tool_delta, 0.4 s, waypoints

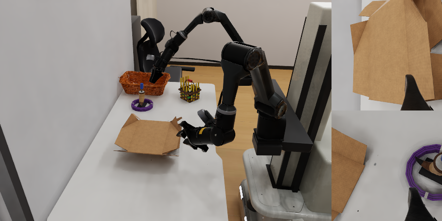R -74 599 1398, -49 75 -44, -32 32 89, 34. L 67 604 862, -53 51 68, 63 77 -8, 35. Camera 758, 0 49 87, 100 0 0

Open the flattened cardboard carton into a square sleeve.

R463451540499485567501 L500500500500500500501
